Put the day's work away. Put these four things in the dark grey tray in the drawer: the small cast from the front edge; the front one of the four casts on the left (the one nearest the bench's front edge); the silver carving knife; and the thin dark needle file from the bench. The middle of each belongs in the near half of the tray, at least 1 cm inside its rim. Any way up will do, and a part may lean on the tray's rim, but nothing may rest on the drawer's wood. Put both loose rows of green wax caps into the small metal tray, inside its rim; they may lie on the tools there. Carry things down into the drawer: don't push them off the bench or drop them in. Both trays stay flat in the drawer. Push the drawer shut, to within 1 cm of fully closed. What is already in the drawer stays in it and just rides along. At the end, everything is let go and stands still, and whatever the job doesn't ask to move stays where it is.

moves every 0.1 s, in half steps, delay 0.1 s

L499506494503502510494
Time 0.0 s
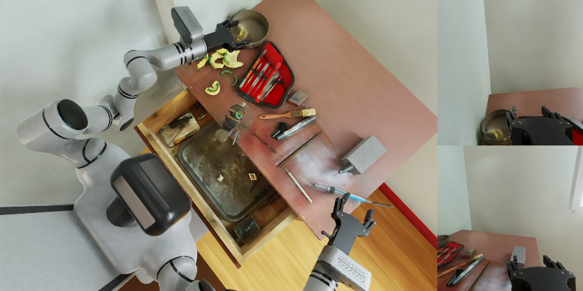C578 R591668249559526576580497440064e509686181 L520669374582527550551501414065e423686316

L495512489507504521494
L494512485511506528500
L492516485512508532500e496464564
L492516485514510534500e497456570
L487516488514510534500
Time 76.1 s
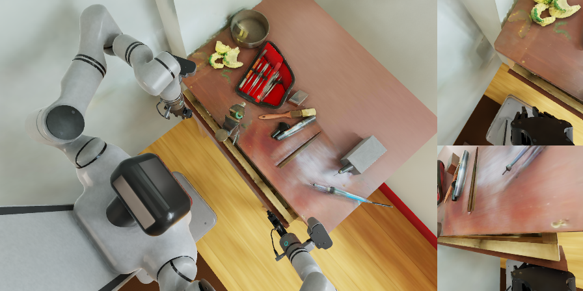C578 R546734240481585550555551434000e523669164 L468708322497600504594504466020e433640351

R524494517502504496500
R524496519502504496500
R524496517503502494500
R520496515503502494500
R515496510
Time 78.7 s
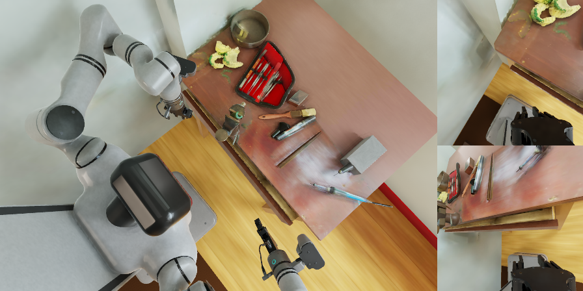C578 R535721231484585551555550434040e513663152 L468708322497600504594504466020e433640351

hold
hold
hold
hold
hold
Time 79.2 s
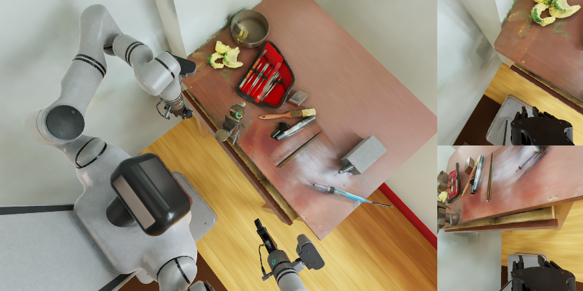C578 R535721231484585551555550433040e513663152 L468708322497600504594504466020e433640351

hold
hold
hold
hold
hold
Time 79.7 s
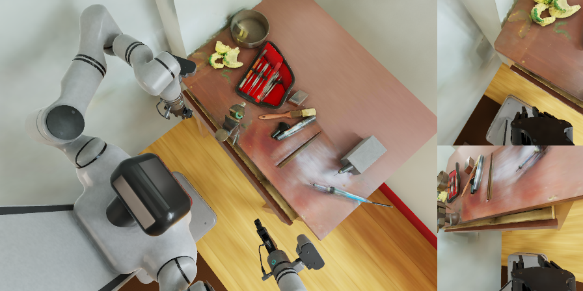C578 R535721231484585551555550433040e513662152 L468708322497600504594504466020e433640351

hold
hold
hold
hold
hold
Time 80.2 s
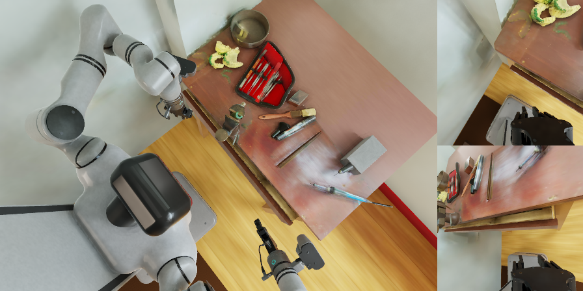C578 R535721231484585551555550433040e513662152 L468708322497600504594504466020e433640351

done
